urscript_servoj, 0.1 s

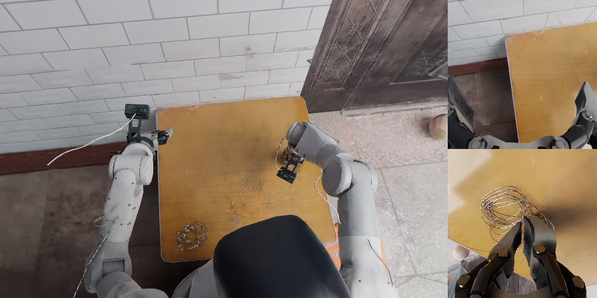R joints 1 -80 -75 -49 -79 -33 -33, 519 -255 22, 0 0 -100, 60 80 0, 1. L joints 62 -61 -78 -112 58 15 -76, 560 251 358, 81 -11 -58, -14 -99 0, 126. Camera 45 56 1300, 40 -3 -91, -10 -99 -2
servoj([0.0260, -1.3941, -1.3137, -0.8594, -1.3778, -0.5719, -0.5814]) # right
rq_move(254) # right
servoj([1.0838, -1.0704, -1.3565, -1.9488, 1.0081, 0.2567, -1.3305]) # left
rq_move(0) # left

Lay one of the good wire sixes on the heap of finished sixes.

servoj([0.0265, -1.3952, -1.3164, -0.8597, -1.3842, -0.5655, -0.5863]) # right
rq_move(225) # right
